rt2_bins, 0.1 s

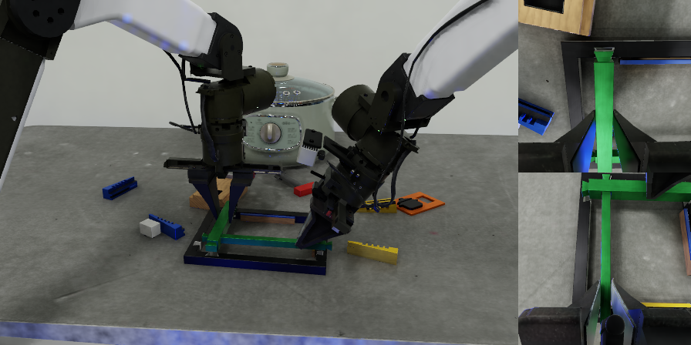R 269 -45 32, 1 57 -82, 100 -4 -1, 10. L 327 74 34, -1 0 -100, -5 -100 0, 16. Camera -338 -46 368, 93 9 -37, 10 -99 0

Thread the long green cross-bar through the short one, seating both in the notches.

0 128 130 128 128 128 128 255 129 127 127 128 128 128 254
